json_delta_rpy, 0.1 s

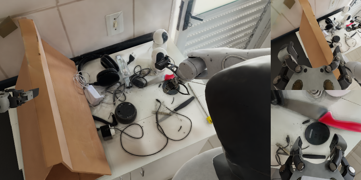R 538 -134 20, 32 12 -94, 34 -94 0, 95. L 455 441 415, 73 -31 -61, -40 -92 -1, 121. Camera -1 261 956, 52 -20 -83, -36 -93 0

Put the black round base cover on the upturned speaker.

{"right": {"position": {"x": -0.3, "y": 0.3, "z": -1.1}, "rotation": {"roll": 0.1, "pitch": 0.0, "yaw": -0.3}, "grip": 0.56}}
